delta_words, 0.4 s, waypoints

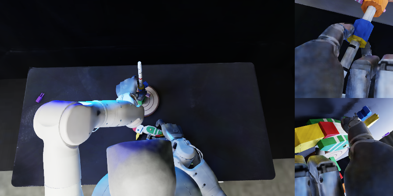R 34 1206 294, -47 87 16, -31 1 -95, 49, tips -51 -66 203, -50 -127 203, -26 -75 100, -5 -78 94, 13 -85 83. L -35 1052 459, 36 87 33, -63 -3 78, 24, tips -42 80 195, -43 115 197, -25 76 99, -4 79 94, 15 84 84. Camera 1231, -1 93 36, 100 1 0

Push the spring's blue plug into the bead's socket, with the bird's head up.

R down 5 away 1 tipaway 0 close 1m500500500l500500500 L right 0 close 24t500500500i500500500
